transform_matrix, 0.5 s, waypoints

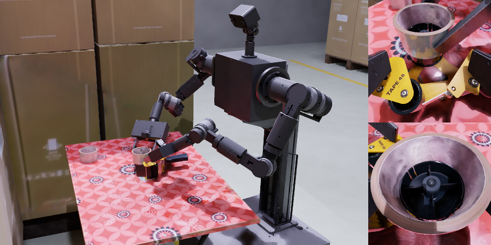R 535 -122 70, 55 53 -64, 66 -75 -5, 86. L 513 -42 84, 23 -80 -56, -95 -30 4, 85. Base. Camera 1175 1487 847, -44 -83 -34, -88 47 0
right matrix: 0.505 0.663 0.553 0.535 0.397 -0.747 0.533 -0.122 0.766 -0.050 -0.640 0.070; gripper: 0.086
left matrix: 0.200 -0.952 0.232 0.513 -0.524 -0.304 -0.796 -0.042 0.828 0.038 -0.559 0.084; gripper: 0.085
base: 0.000 0.000 0.000

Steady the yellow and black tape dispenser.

right matrix: 0.498 0.663 0.559 0.534 0.403 -0.748 0.528 -0.122 0.768 -0.038 -0.640 0.052; gripper: 0.046
left matrix: 0.199 -0.952 0.233 0.513 -0.520 -0.304 -0.798 -0.042 0.830 0.038 -0.556 0.084; gripper: 0.086
